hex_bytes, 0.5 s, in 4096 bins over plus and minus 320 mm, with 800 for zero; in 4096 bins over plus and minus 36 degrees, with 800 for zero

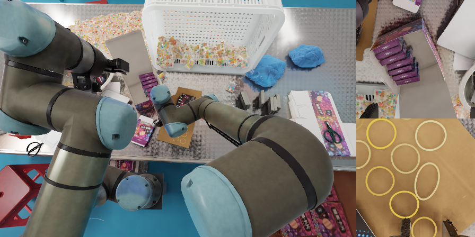R -71 830 305, 0 100 0, -85 0 -53, 33. L -226 435 342, 0 89 46, -100 0 0, 88. Camera 852, -1 93 37, 100 2 0

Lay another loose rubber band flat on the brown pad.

9586997347FF80A4EE8F4800800800800800800000
